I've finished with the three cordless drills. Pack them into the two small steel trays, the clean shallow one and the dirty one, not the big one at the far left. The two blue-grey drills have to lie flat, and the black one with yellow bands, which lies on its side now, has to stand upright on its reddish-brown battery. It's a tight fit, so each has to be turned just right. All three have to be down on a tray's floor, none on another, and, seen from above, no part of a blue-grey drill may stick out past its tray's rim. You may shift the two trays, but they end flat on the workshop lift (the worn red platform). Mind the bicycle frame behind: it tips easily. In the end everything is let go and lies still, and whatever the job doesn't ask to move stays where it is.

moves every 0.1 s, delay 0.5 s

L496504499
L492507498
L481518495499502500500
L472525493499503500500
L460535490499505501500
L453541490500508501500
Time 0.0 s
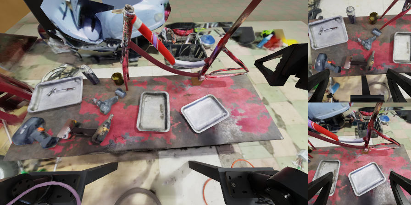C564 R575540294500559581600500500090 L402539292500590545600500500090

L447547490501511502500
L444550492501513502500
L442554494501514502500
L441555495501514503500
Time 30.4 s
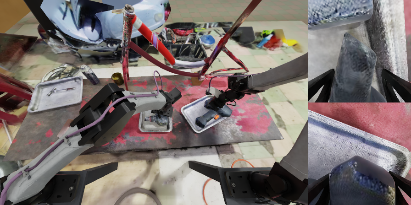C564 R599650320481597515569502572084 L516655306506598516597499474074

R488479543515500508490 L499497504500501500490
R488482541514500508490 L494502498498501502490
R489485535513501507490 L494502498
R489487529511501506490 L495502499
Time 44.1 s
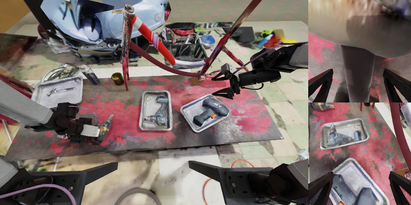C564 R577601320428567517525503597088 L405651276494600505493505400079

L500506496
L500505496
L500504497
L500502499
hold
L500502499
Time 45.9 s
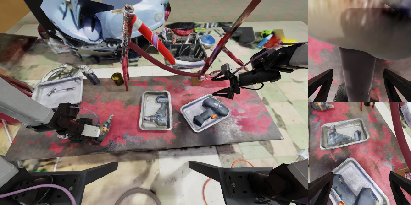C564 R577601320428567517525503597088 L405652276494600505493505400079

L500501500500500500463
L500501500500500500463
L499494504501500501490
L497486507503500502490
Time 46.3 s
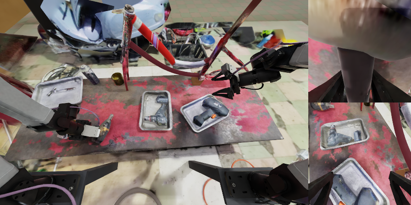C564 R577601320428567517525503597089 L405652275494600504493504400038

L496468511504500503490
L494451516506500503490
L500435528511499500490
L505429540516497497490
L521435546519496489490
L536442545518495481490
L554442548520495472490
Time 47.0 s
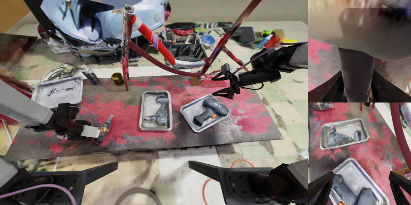C564 R577601320428567517525503597089 L406650274496600502493502400038

L568436555523495464490
L577421567530496458490
L581407580537497455490
L587399582537499452490
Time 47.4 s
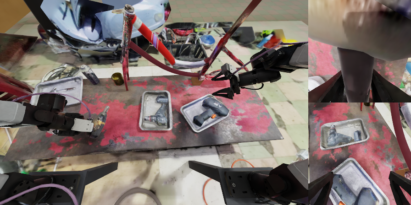C564 R577601320428567517525503597089 L408632280500599512496512401038

L592392582537502449490
L598394577531507447490
L602394571528512445490
L603396566525518445490
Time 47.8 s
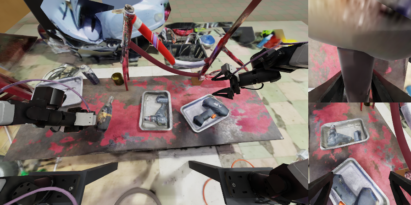C564 R577601320428567517525503597089 L425622285527594520508519402038

L603396559523523445490
L599396552521528447490
L596395546521531448490
L591395540523533450490
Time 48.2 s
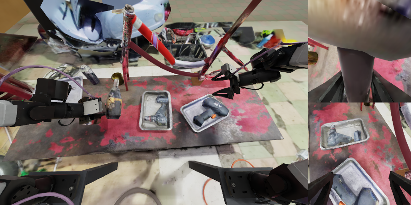C564 R577601320428567517525503597089 L446610295555577531522522405038

L585395533524534451490
L573400526525532456490
L562404520527530460490
L546415517530525466490
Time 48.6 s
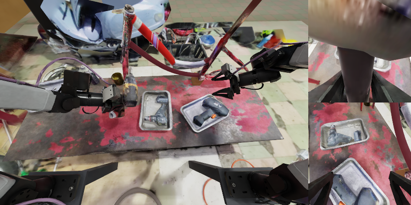C564 R577601320428567517525503597089 L470607306580556522523505403038

L534427516532522471490
L524437515534518476490
L519444515535516479490
L516443513536514481490
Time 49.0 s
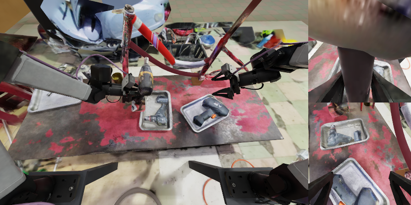C564 R577601320428567517525503597089 L491605316595531508511491401038

L515439511536514482490
L515434509537513482490
L515431509538513481490
L515432510538513481490
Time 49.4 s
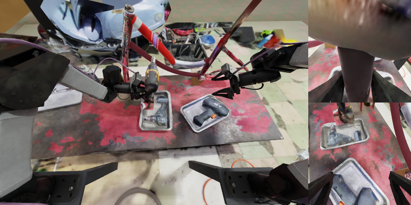C564 R577601320428567517525503597089 L499610321598518501503486401038

L515434510538512482490
L515436509537512482490
L515437509537512483490
L515436510537512483490
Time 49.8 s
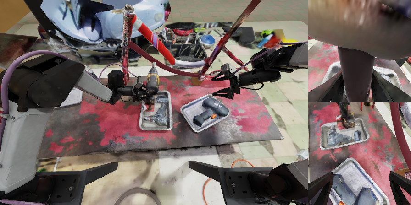C564 R577601320428567517525503597089 L500618322598518500503484401038

L515436510536511483490
L511447510529508486490
L508459509522506488490
L505470507515504491490
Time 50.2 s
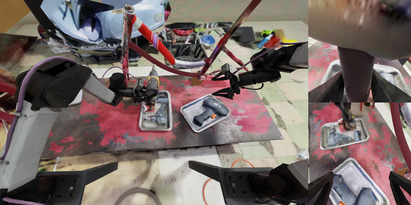C564 R577601320428567517525503597089 L500622322599517499502485401038

L501480508509501493490
L498491507505499496490
L495504505499497498490
L495503505
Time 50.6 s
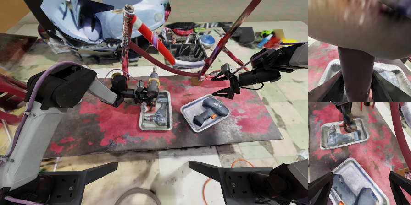C564 R577601320428567517525503597089 L501626322599516498500486401038

L495502505
L496502505
L496502505
L496502505
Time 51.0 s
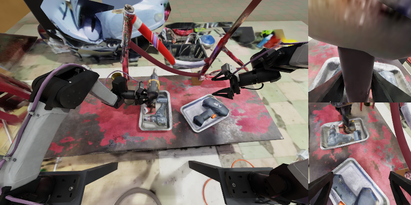C564 R577601320428567517525503597089 L501627321599515498501482402038

L496502505
L496502505
L497502505
L497502505
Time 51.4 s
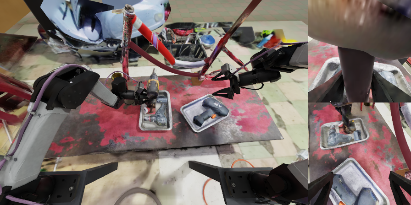C564 R577601320428567517525503597089 L501627321599514498501482402038

L498502505
L498502505
L498503505
L498502505
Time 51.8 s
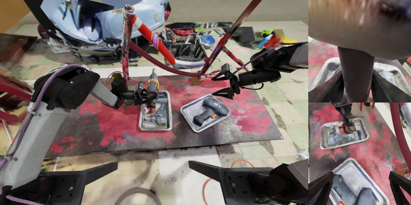C564 R577601320428567517525503597089 L501627321599513498500482402038

L498503505501498501540
L498503505501498501540
L498502504501498501540
L501499502501500500514
L505496500502501500510
L505496499
L505496499
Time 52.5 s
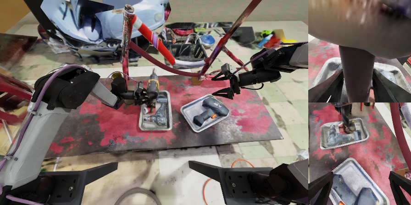C564 R577601320428567517525503597089 L500628322599514499501481402060

L505496499
L505496499
L501495499502500500500
L496494498502499501500
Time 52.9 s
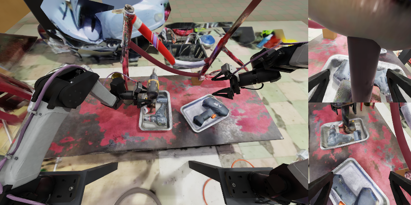C564 R577601320428567517525503597089 L498629323599514501504480402089

L484493497502495503500
L473490497502492504500
L465482501503490505500
L463474507506489505500
L466467506507490505500
L469465502506491506500
L475454496504493508500
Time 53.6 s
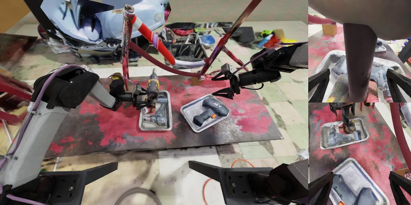C564 R577601320428567517525503597089 L495632320598517503507477403089

L479444493503494510500
L481434490502495511500
L480432488501495512500
L481445485498495512500
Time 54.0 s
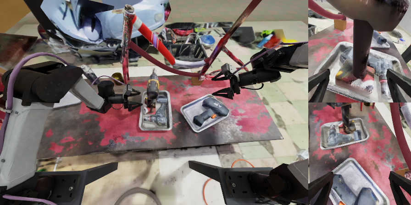C564 R577601320428567517525503597089 L482629319596524514520477405089

L482459483495495511500
L487481483494497509500
L489494484493498507500
L493509487495499505500
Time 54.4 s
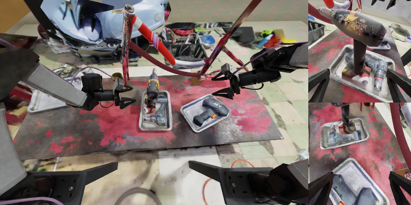C564 R577601320428567517525503597089 L475611318592532522529481406089

L496516490497500503500
L498515493
L500516496
L500510497
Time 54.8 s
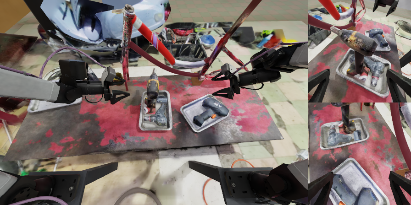C564 R577601320428567517525503597089 L470596316588540527535484408089

L500503498
L501497499503501500500
L501497499503501500500
L500497498
